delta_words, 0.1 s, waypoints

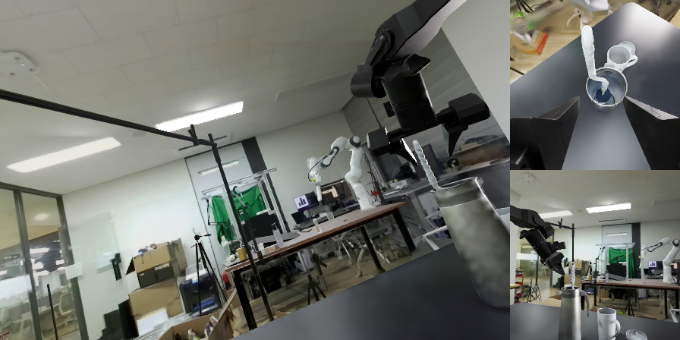R 376 -7 482, 32 78 54, 81 7 -59, 54. Camera 292, 7 -20 98, 94 34 0

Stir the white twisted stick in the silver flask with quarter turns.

R left 18 up 29 near 35 ccw 4 tipright 1 close 1
